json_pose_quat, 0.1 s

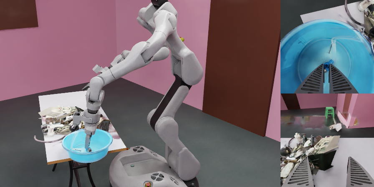R 450 -226 174, 79 0 -61, 0 -100 0, 119. L 542 310 54, 12 -25 -96, -40 -90 19, 14. Base. Camera 766 1805 903, -32 -88 -34, -94 34 0
{"right": {"position": [0.450, -0.226, 0.174], "rotation": [0.001, 0.899, 0.002, 0.439], "gripper": 0.119}, "left": {"position": [0.542, 0.310, 0.054], "rotation": [0.114, 0.971, -0.195, 0.084], "gripper": 0.014}, "base": [0.000, 0.000, 0.000]}

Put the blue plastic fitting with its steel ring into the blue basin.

{"right": {"rotation": [0.000, 0.899, 0.001, 0.438]}, "left": {"position": [0.542, 0.309, 0.051], "rotation": [0.115, 0.970, -0.196, 0.085], "gripper": 0.035}, "base": [0.000, 0.000, -0.001]}
